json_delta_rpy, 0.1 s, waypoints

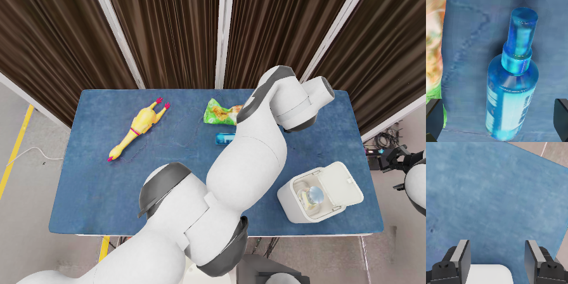R 331 -514 253, 4 -8 -100, -93 -37 0, 40. L 549 -144 71, -3 58 -81, -100 -6 0, 78. Camera 182 -20 854, 38 0 -93, 1 -100 1

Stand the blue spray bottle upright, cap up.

{"right": {"position": {"x": -0.1, "y": 0.0, "z": -0.4}, "rotation": {"roll": 0.1, "pitch": -0.1, "yaw": 0.3}}, "left": {"position": {"x": -11.1, "y": 18.6, "z": -18.9}, "rotation": {"roll": -0.3, "pitch": 0.3, "yaw": 2.0}, "grip": 0.91}}
